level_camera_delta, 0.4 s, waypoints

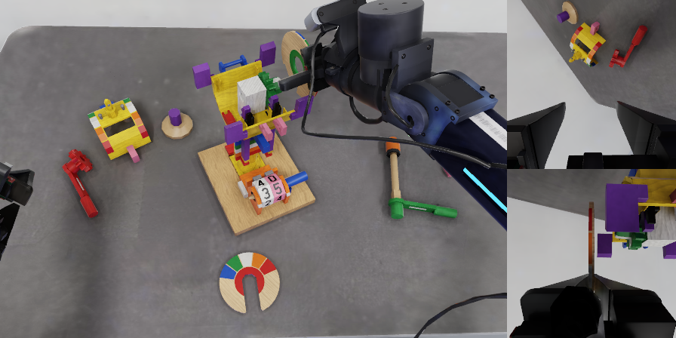R 89 395 433, -39 46 80, -89 2 -45, 5. L -310 473 236, 1 59 81, -54 69 -49, 57. Camera 700, 2 86 51, 100 -2 0

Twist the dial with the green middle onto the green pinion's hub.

R494518502496501499495 L500500500500500500501
